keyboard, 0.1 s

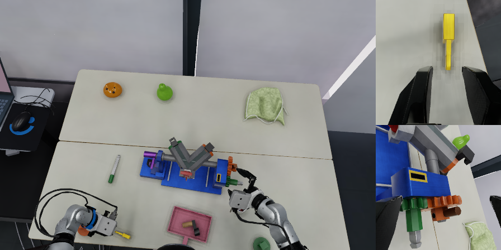R 155 892 261, -55 44 71, 27 -71 65, 81. L -270 1058 130, 48 86 -16, -34 2 -94, 27. Camera 1109, 0 88 47, 100 0 0

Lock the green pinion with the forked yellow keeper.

L> x1
